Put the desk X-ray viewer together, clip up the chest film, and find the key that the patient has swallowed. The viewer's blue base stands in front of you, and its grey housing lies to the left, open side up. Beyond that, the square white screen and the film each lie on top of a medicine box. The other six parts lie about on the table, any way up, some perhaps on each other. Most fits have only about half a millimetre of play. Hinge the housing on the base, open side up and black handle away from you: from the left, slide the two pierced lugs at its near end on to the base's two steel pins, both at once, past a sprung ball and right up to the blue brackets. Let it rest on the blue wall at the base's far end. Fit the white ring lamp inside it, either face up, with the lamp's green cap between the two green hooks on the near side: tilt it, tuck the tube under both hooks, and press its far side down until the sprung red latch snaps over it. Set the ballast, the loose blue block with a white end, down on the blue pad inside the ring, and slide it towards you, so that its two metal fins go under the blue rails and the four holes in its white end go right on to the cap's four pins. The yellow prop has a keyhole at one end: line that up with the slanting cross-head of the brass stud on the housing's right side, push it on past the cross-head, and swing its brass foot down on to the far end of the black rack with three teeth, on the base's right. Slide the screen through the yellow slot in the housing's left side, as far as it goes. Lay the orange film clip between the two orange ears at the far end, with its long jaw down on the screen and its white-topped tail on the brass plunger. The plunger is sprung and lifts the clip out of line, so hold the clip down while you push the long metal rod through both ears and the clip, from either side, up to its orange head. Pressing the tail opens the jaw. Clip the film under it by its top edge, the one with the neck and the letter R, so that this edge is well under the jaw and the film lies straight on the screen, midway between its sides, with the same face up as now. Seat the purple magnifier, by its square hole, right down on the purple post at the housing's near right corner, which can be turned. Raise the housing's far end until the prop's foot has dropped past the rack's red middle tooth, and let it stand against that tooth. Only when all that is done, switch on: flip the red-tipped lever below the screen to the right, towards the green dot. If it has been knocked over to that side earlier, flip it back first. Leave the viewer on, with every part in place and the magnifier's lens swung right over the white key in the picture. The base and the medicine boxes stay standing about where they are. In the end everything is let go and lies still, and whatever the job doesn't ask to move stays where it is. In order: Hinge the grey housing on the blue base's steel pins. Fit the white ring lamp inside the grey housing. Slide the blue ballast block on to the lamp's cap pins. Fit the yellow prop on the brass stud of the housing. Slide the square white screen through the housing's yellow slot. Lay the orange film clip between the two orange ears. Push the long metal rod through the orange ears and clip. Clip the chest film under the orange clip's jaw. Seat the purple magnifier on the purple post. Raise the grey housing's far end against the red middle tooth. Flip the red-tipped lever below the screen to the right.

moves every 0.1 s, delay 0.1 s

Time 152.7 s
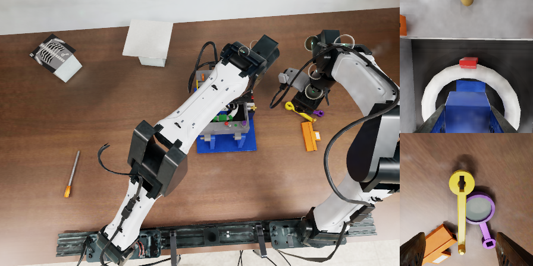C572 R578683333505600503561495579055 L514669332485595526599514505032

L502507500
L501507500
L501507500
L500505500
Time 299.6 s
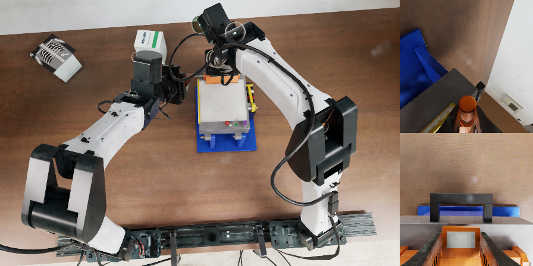C572 R515665354499592539600500502029 L491666348550559563497428570012

L503500500499503498490
L503500500500503498490
L502500500500503498490
L502500500500502498490
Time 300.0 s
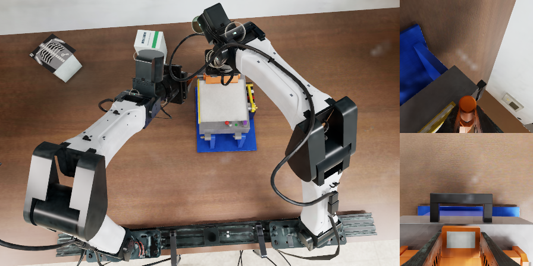C572 R515665354499592539600500502029 L492666348552559562497429570012

L502500500
L502500500
hold
hold
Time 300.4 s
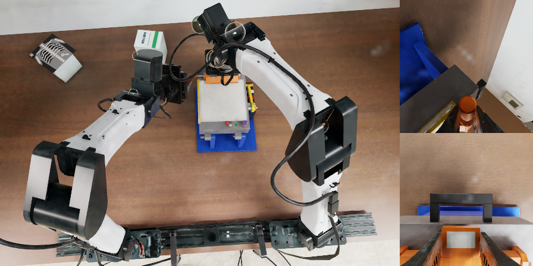C572 R515665354499592539600500502029 L492666348553559561497429570011

L505500500
L507500500
L510500500
L512499500500501499490
L512499500
L511499500
L511499499
L510499499
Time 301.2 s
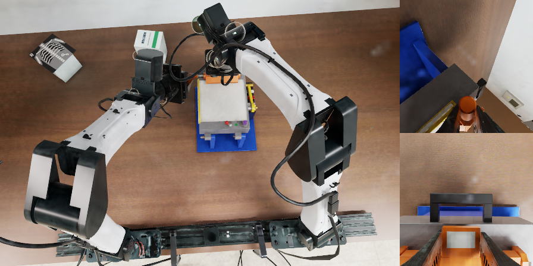C572 R515665354499592539600500502029 L492666349553559561497429571011

L510499499
L509499499
L509499499
L508499499
L508499499
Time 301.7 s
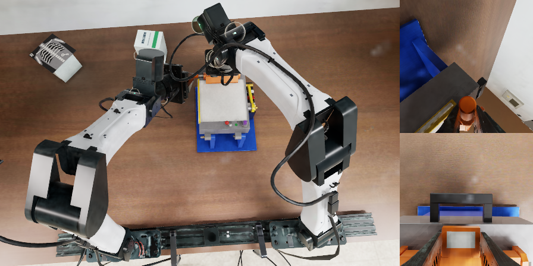C572 R515665354499592539600500502029 L493666349554559561497429571011

L507499499
L506499499
L500500500
hold
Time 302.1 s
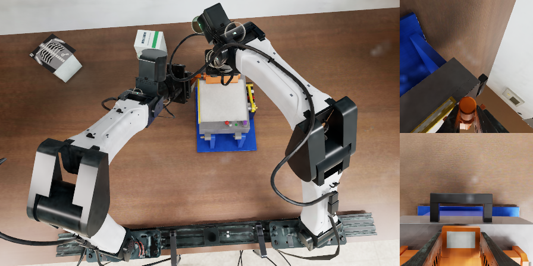C572 R515665354499592539600500502029 L495666349555558560497429570011

L503500500
L506500500
L506500500
L505500500
L505500500
L504500500
hold
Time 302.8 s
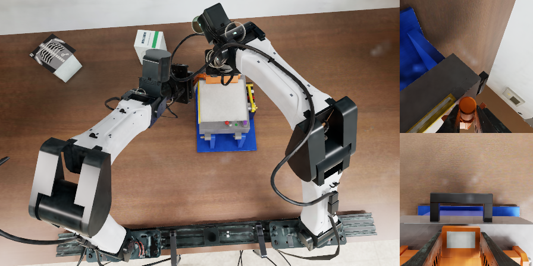C572 R515665354499592539600500502029 L497666349555558561497429570011

hold
R500500500500500500514
R500500500500500500514
R500500500500500500512
hold
